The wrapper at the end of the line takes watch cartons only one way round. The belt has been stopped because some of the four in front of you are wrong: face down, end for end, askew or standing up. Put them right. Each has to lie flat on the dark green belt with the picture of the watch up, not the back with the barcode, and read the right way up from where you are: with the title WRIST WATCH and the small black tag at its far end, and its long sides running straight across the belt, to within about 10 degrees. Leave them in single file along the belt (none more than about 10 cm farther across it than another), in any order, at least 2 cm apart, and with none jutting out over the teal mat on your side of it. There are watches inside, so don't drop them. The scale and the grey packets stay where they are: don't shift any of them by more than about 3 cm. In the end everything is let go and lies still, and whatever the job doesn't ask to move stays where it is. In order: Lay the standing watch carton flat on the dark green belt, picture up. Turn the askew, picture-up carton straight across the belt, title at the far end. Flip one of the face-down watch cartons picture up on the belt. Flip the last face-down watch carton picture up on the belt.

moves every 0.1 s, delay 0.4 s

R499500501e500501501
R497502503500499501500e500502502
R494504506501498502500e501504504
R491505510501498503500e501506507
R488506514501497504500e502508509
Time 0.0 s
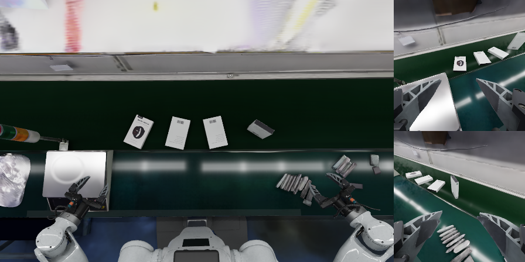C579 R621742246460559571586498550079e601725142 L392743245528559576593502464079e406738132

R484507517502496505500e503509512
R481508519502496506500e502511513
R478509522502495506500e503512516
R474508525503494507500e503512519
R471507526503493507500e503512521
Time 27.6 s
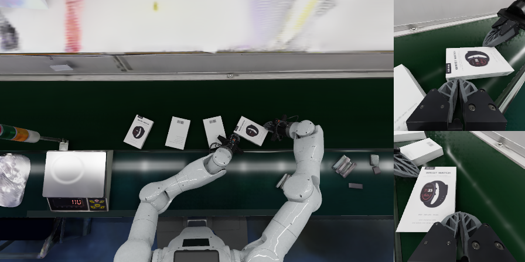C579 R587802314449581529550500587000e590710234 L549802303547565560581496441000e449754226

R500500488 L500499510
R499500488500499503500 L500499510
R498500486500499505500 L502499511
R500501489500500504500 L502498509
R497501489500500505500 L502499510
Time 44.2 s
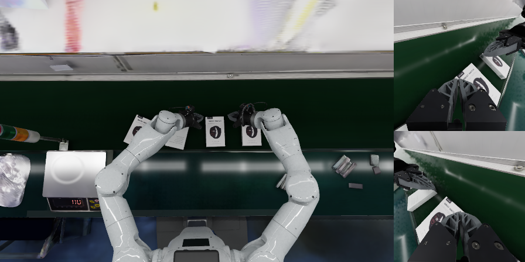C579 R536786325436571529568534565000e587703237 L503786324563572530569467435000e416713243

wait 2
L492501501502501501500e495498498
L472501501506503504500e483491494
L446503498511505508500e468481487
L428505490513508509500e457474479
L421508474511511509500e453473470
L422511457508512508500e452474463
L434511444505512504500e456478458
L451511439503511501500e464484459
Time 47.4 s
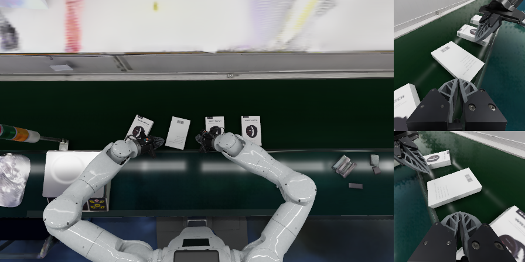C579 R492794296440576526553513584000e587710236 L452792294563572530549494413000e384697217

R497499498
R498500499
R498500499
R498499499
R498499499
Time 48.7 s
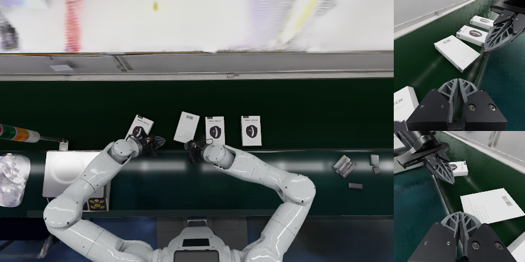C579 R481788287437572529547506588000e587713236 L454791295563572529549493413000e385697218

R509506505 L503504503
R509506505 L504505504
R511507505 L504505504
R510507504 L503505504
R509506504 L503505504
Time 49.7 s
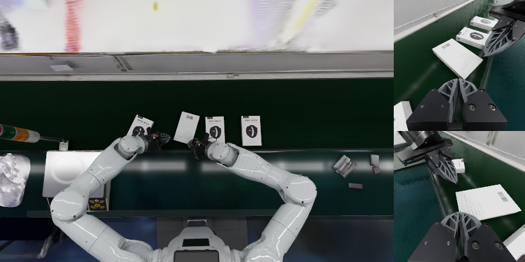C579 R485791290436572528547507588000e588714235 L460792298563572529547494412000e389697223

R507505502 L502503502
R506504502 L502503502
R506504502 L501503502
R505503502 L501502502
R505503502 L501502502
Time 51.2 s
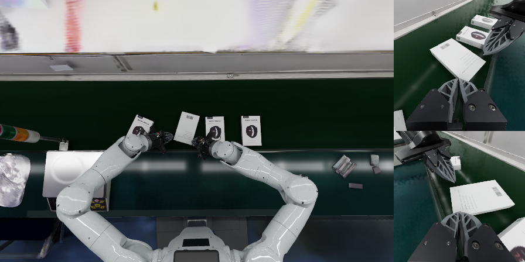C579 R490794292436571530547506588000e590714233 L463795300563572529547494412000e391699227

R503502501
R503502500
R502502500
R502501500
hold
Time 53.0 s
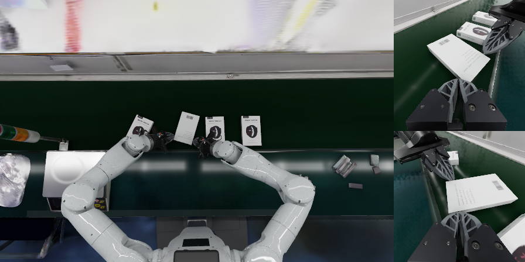C579 R491800294437571530548506588000e588716234 L464801301563572530548495412000e393702229

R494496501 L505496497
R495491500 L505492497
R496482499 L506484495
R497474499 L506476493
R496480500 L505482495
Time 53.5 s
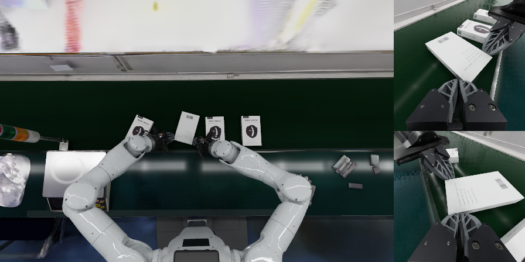C579 R490803294437572530548506587000e587717235 L465802301562573531549495413000e394702229

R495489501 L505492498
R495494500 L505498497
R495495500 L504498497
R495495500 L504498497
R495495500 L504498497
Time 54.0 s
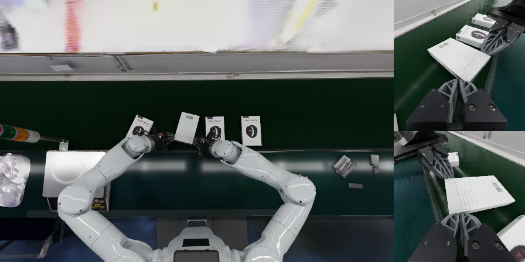C579 R491797293438573530548506587000e589715234 L465796300561573531549495413000e392699227

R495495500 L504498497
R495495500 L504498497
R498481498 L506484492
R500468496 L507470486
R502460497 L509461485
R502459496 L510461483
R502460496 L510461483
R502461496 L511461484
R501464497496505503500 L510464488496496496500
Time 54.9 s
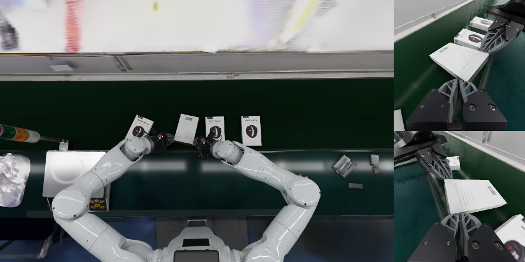C579 R492790292438573529548506587000e591712233 L466790297561573530549495413000e389696224

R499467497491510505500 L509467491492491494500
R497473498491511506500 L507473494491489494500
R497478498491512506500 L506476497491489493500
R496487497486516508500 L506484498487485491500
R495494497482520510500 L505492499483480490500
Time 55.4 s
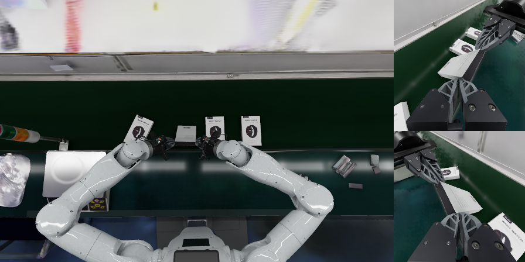C579 R494773290438573529554512584000e597705228 L468773290561573530554489416000e384691215

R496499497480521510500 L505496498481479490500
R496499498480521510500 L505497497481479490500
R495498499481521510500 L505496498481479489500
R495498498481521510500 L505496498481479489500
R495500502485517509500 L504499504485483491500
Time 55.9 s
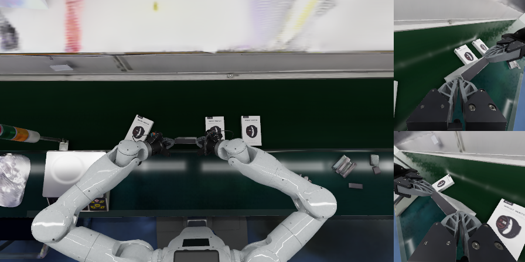C579 R495766290439573530573539556000e598706227 L469767290561573530574461444000e382691212

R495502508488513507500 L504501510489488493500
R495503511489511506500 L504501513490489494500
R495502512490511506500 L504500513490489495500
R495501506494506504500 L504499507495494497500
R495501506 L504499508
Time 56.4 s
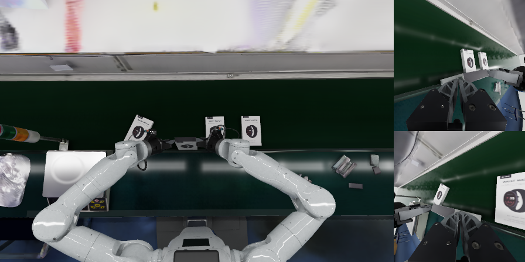C579 R495767291438573530578562509000e598708227 L469767291562572530577437491000e382691213

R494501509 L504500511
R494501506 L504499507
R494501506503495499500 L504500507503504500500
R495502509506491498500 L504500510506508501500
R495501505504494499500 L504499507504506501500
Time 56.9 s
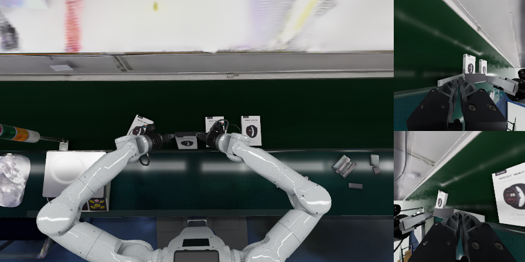C579 R495768297438573531574567492000e596709229 L469768297562573531575434507000e385691217

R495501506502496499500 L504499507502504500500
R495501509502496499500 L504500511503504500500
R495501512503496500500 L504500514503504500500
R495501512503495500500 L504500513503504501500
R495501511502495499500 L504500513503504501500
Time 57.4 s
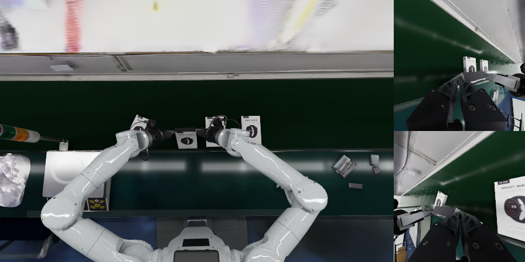C579 R495769302438572531576565501000e593710232 L469770301562573530576436498000e387691221

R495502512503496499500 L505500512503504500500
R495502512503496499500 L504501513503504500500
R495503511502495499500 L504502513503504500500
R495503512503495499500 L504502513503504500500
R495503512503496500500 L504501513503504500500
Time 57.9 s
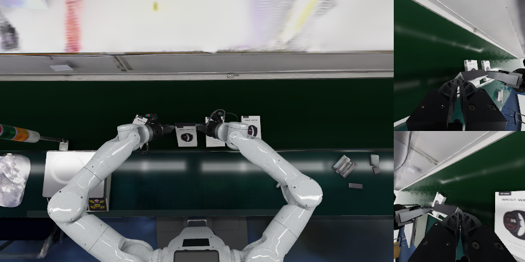C579 R495771309438573530578562509000e589710235 L468771308562573530578438490000e391692226

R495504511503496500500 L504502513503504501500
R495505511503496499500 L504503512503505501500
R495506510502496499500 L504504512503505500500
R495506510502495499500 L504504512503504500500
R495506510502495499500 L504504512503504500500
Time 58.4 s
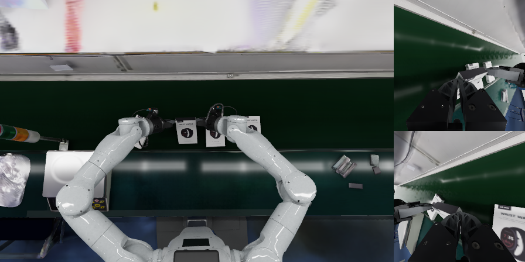C579 R494772316438572531578560518000e584710238 L468773316562572531579441482000e396693231

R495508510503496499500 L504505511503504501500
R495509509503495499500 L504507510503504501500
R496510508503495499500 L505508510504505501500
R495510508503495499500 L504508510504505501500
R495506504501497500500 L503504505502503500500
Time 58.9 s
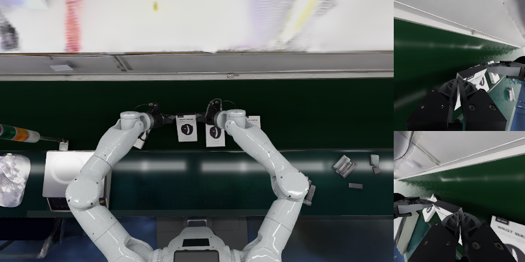C579 R494775323438572530578556527000e579711241 L468776322562572530578444472000e401695235

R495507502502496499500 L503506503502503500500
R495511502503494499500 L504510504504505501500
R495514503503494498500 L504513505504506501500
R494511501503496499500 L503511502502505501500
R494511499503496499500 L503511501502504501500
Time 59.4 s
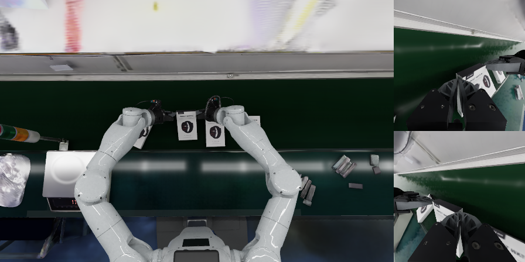C579 R495779328438572531578552536000e574712244 L468780327562572531578449464000e406698239

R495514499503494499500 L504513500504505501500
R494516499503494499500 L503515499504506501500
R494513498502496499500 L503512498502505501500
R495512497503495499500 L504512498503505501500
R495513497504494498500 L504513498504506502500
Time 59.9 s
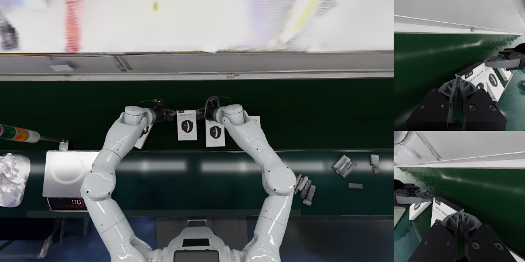C579 R495785330438572531576546546000e570714245 L468785330562572531576454454000e410701241

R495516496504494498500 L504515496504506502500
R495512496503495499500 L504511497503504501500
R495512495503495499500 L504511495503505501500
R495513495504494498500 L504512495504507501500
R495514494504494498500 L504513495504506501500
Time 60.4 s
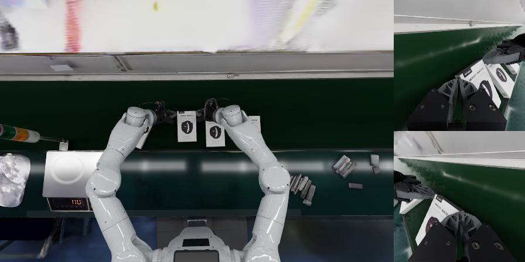C579 R495792331438572531573540555000e567716246 L468792330562572531573461444000e413705243

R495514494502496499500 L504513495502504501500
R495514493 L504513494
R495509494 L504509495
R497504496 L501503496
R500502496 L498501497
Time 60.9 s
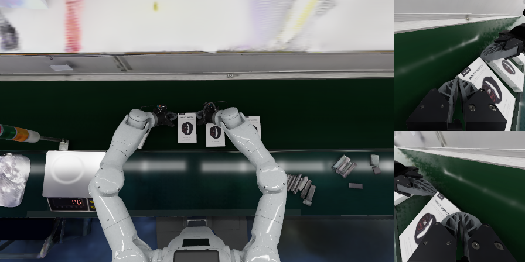C579 R495798330438572531570532564000e565718246 L468798329562572531570468436000e414708243

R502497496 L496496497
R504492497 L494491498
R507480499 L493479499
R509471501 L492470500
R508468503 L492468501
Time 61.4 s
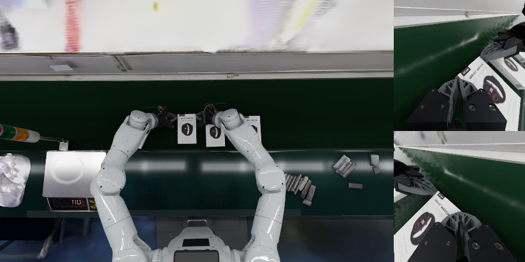C579 R495800329438572530569533565000e565718245 L468800328563572530569467435000e414709243

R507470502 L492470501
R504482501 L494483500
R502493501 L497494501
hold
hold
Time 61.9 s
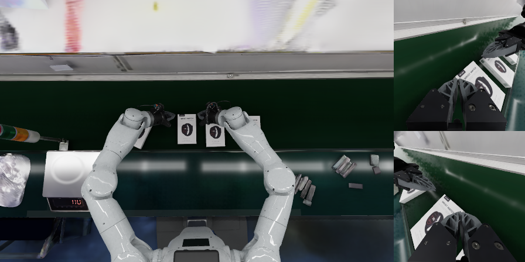C579 R497789328437572529569533565000e571713245 L465789327563572529568467435000e410703241

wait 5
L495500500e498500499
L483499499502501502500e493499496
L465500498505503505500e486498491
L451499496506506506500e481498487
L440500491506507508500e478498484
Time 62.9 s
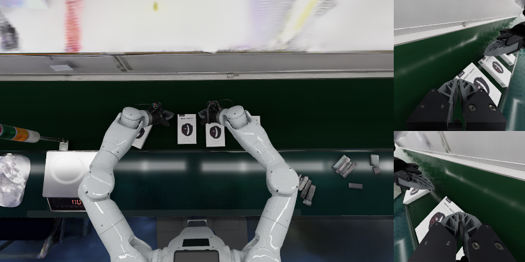C579 R498786328437572530569533565000e573711244 L464786327563572529568467435000e408700240

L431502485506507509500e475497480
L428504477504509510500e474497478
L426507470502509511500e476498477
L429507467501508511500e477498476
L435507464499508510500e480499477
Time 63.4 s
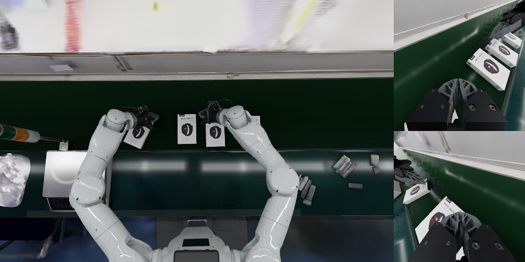C579 R498786328437572530569533565000e573711244 L441787324557576529564481425000e400700235

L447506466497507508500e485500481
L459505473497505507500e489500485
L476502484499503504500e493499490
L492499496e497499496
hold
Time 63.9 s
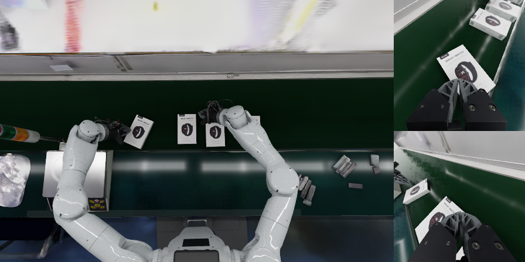C579 R498786328437572530569533565000e573711244 L405792306546587521552493415000e389699223

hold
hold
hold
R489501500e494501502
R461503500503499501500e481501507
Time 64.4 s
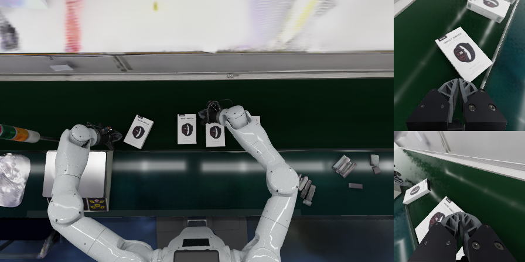C579 R498786328437572530569533565000e572711245 L396793300542589517549494413000e386699220

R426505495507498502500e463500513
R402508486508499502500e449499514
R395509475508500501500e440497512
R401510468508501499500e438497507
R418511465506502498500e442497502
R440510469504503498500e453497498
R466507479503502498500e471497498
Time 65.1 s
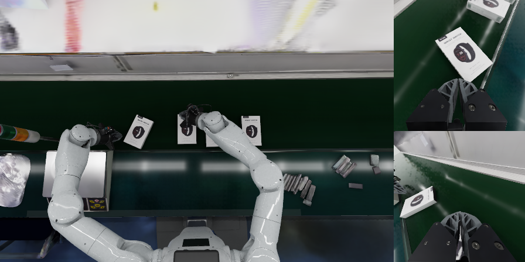C579 R468788327436567538570529566000e558711248 L397793300542589517549494413000e386699220

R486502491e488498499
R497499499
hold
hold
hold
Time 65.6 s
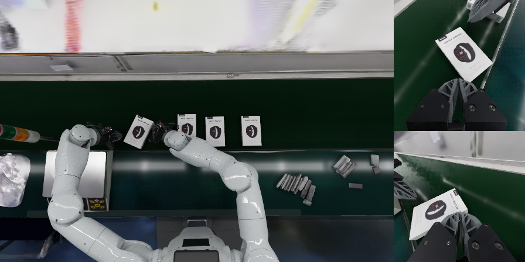C579 R437793313440565547574523564000e535710249 L396793300542589517549494413000e386699220

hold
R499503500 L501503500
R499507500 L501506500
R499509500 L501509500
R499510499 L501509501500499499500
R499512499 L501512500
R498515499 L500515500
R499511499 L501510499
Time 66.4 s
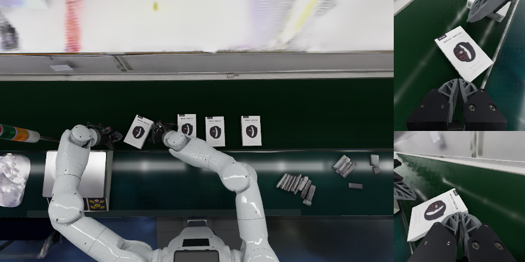C579 R437794314440565547574522564000e534711249 L397794300542589517549494413000e386700220

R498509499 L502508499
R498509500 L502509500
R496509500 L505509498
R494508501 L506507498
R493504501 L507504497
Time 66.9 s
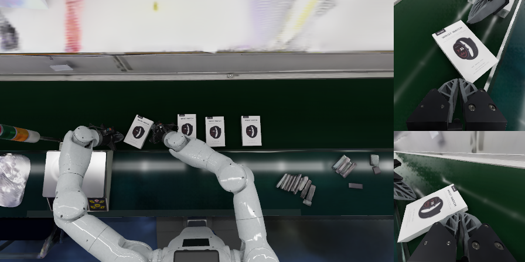C579 R437799314440565547574522564000e532714248 L397799300542589518550494413000e387702222

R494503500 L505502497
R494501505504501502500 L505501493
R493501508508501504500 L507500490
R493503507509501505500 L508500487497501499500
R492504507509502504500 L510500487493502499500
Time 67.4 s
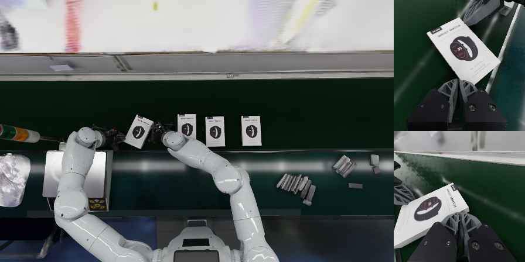C579 R435802315440564548574522564000e528718246 L399802299542589518549494413000e387703222

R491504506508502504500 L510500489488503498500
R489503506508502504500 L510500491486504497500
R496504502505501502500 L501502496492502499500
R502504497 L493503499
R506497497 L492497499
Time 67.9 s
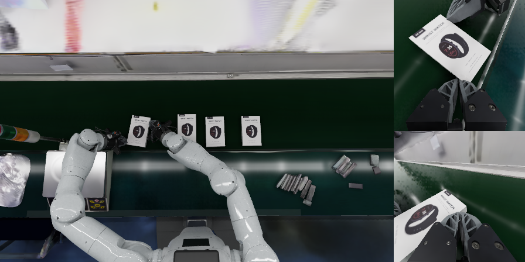C579 R432801321438552559575517564000e525722244 L402802294544589511548487413000e386702220

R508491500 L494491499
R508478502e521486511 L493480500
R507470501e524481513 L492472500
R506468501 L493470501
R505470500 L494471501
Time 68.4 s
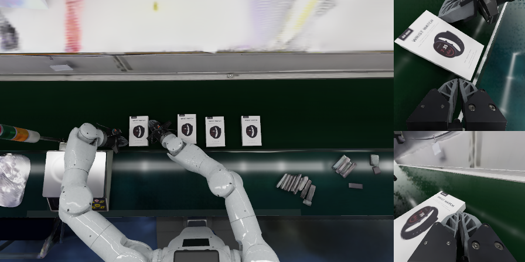C579 R431801321437547562575515564000e525724243 L402801292546589501545477414000e390703225

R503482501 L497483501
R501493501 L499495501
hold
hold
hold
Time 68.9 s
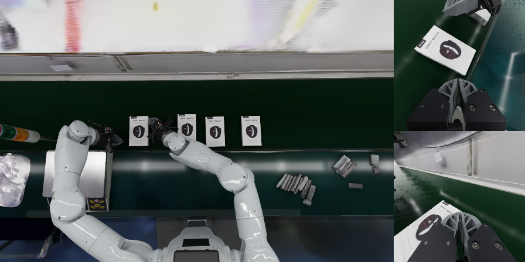C579 R435788321437546563575515564000e533716248 L399788293546589501545478414000e388698222

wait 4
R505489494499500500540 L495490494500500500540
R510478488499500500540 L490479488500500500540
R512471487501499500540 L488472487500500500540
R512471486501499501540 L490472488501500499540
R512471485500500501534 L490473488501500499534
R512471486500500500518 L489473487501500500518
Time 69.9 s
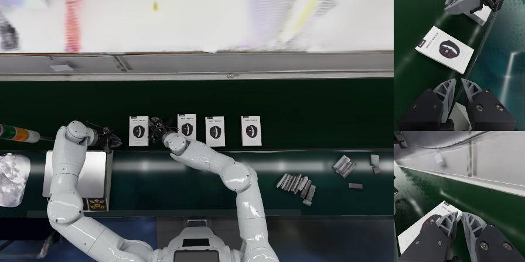C579 R436785319438547562575516564021e537713249 L397785290545589500545477414021e386696220

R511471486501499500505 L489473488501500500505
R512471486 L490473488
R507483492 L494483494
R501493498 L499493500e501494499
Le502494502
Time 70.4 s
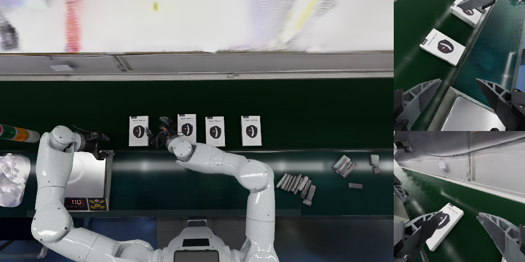C579 R443772312437547562575516564078e548702251 L391772283545589500545477414077e381691210

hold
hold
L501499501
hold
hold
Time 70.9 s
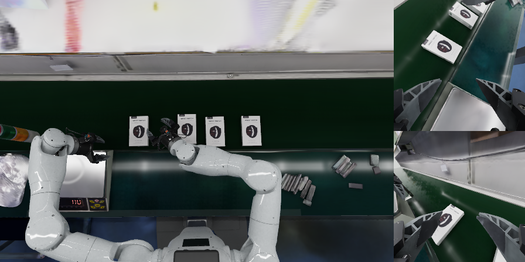C579 R445766309437547562575515565078e553697250 L389767280546589501546477414078e379688206

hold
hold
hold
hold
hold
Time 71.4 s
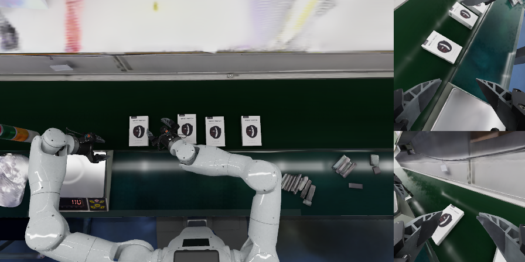C579 R445766309437547562575515565078e553697250 L389767280546589501546477414078e379688206

hold
hold
hold
hold
hold
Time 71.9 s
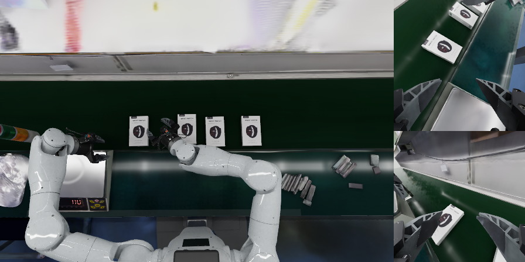C579 R445766309437547562575515565078e553697250 L389767280546589501546477414078e379688206

hold
hold
hold
hold
hold
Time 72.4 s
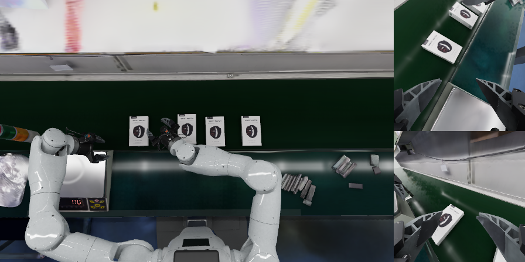C579 R445766309437547562575515565078e553697250 L389767280546589501546477414078e379688206

done
